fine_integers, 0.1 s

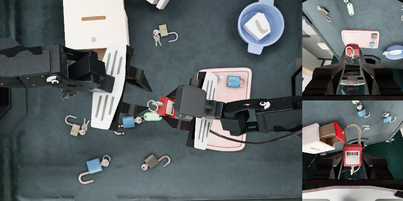R -32 -16 186, 6 79 -61, -97 20 16, 37. L -10 32 253, -25 -59 -77, 97 -20 -16, 30. Camera -2 16 869, -2 0 -100, -1 -100 0
-3225,-1637,18584,-14395,19164,8839,3718,-1025,3169,25289,20436,17692,-8758,3002

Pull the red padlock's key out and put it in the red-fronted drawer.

-3225,-1637,18584,-14394,19160,8852,0,-1545,1947,23667,20472,17659,-8745,1787
